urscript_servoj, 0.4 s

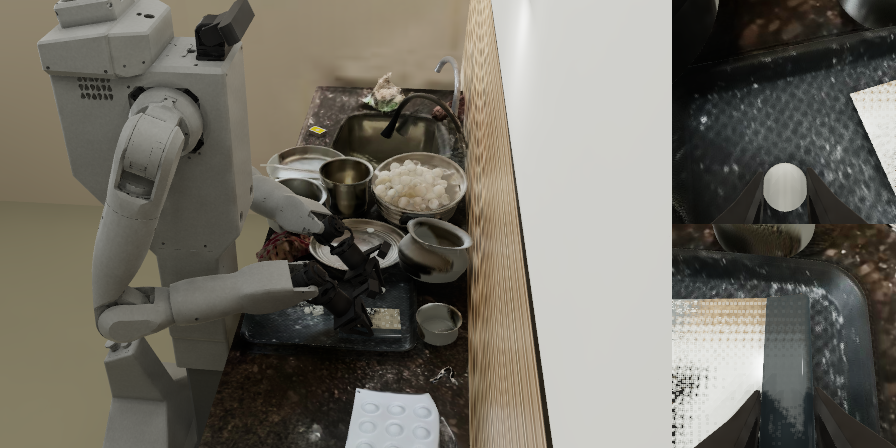R joints 20 -9 14 117 -16 -52 -17, 450 -142 31, 68 6 -73, 9 -100 1, 33. L joints -3 22 -38 -112 47 45 -45, 469 26 27, 65 -14 -74, -21 -98 0, 25. Camera 503 -1543 1299, -8 82 -56, 100 9 0
servoj([0.3454, -0.1618, 0.2430, 2.0507, -0.2752, -0.9055, -0.3002]) # right
rq_move(161) # right
servoj([-0.0563, 0.3755, -0.6564, -1.9464, 0.8139, 0.7782, -0.7846]) # left
rq_move(183) # left

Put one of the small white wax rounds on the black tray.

servoj([0.3376, -0.1998, 0.2617, 2.0331, -0.3319, -0.8601, -0.3301]) # right
rq_move(178) # right
servoj([-0.0525, 0.3765, -0.6682, -1.9273, 0.8023, 0.7624, -0.7777]) # left
rq_move(199) # left
